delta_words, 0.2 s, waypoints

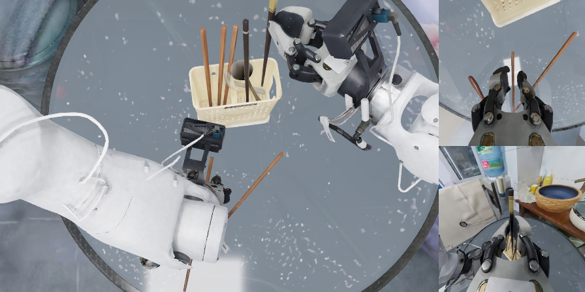R 71 591 294, -79 5 61, 61 10 79, 6. L -23 905 145, 9 91 41, 98 -1 -20, 15. Camera 943, 0 97 22, 100 0 0

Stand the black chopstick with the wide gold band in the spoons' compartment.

R left 3 down 56 away 1 close 6 L up 1 tipaway 0 open 1
